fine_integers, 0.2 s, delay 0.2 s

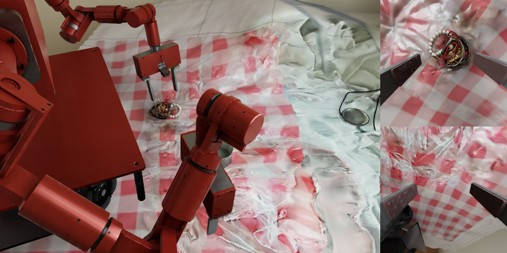R 313 -407 223, -2 0 -100, 0 -100 0, 94. L 424 205 74, 6 -23 -97, -97 -24 0, 94. Camera 126 -801 892, 27 67 -69, 93 -37 0
31340,-40699,22323,31372,-51,-309,9400,42426,20522,7373,23490,-18350,2827,9400

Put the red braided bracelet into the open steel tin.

31316,-40707,22335,31363,-40,-304,9400,42958,20501,5636,23271,-18684,2892,2116
